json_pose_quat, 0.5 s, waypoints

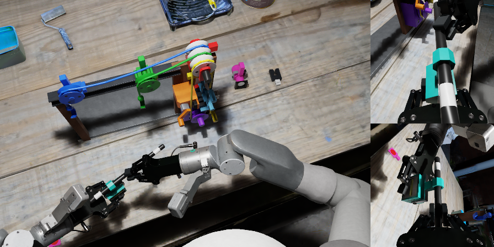R 368 95 222, 18 95 -26, 46 15 87, 11. L 357 155 153, 34 -84 -42, -93 -36 -2, 37. Camera 119 34 1067, 37 -12 -92, -31 -95 0
{"right": {"position": [0.368, 0.095, 0.222], "rotation": [0.077, -0.245, -0.755, -0.604], "gripper": 0.011}, "left": {"position": [0.357, 0.155, 0.153], "rotation": [0.300, 0.692, -0.478, 0.450], "gripper": 0.037}}

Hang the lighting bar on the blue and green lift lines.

{"right": {"position": [0.368, 0.095, 0.223], "rotation": [0.076, -0.244, -0.755, -0.604], "gripper": 0.000}, "left": {"gripper": 0.048}}
